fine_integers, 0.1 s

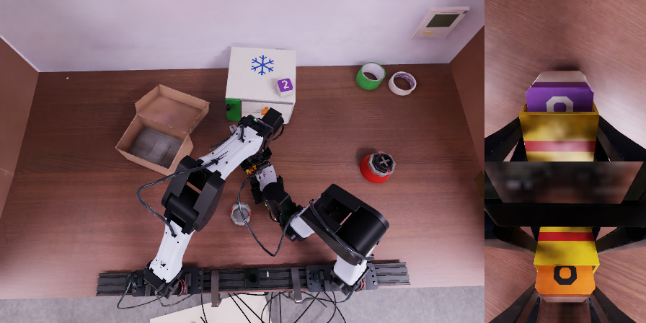R 319 -19 27, 81 37 -46, 41 -91 0, 40. L 362 0 34, 8 5 -100, 43 -90 -1, 46. Camera 29 34 894, 36 -1 -93, -2 -100 0
31853,-1931,2690,-24507,-5297,-14956,3971,36194,-3,3369,-30283,-6907,-1381,4639

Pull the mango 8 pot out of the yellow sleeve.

28850,-3087,2771,-24596,-5455,-14803,1980,36292,98,3456,-30255,-6930,-1424,3002
